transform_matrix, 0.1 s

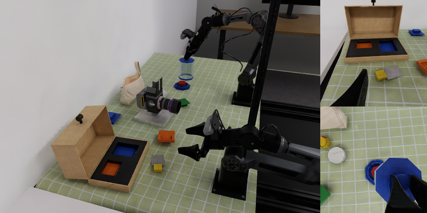R 326 -386 175, 48 -4 -88, -11 -99 -1, 22. L 161 302 146, 97 -1 -23, 0 -100 4, 100. Camera 0 1059 745, 27 -81 -52, -95 -32 0
right matrix: 0.869 -0.110 0.482 0.326 -0.101 -0.994 -0.044 -0.386 0.484 -0.011 -0.875 0.175; gripper: 0.022
left matrix: 0.230 0.000 0.973 0.161 0.039 -0.999 -0.010 0.302 0.972 0.040 -0.230 0.146; gripper: 0.100

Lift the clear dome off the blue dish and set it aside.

right matrix: 0.841 -0.237 0.487 0.306 -0.203 -0.971 -0.124 -0.427 0.502 0.006 -0.865 0.174; gripper: 0.000
left matrix: 0.230 -0.001 0.973 0.161 0.039 -0.999 -0.010 0.302 0.972 0.040 -0.230 0.146
